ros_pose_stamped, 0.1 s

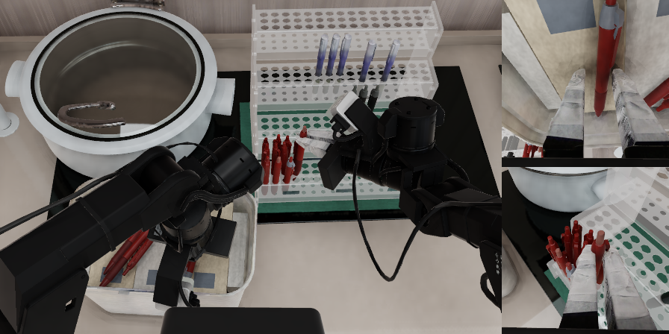R 459 -93 176, 56 74 -37, 80 -60 0, 9. L 304 59 136, 19 -3 -98, 23 97 1, 24. Camera -1 -4 854, 52 -1 -86, 0 -100 2
right_pose: {position: {x: 0.4588, y: -0.0926, z: 0.1763}, orientation: {x: -0.739, y: -0.369, z: -0.505, w: 0.250}}
right_gripper: {position: 0.0092}
left_pose: {position: {x: 0.3038, y: 0.0592, z: 0.1359}, orientation: {x: 0.115, y: 0.989, z: -0.006, w: 0.096}}
left_gripper: {position: 0.0237}

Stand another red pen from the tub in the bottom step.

right_pose: {position: {x: 0.4619, y: -0.0917, z: 0.1634}, orientation: {x: -0.740, y: -0.369, z: -0.503, w: 0.251}}
right_gripper: {position: 0.0000}
left_pose: {position: {x: 0.3058, y: 0.0610, z: 0.1357}, orientation: {x: 0.111, y: 0.989, z: -0.006, w: 0.096}}
left_gripper: {position: 0.0125}
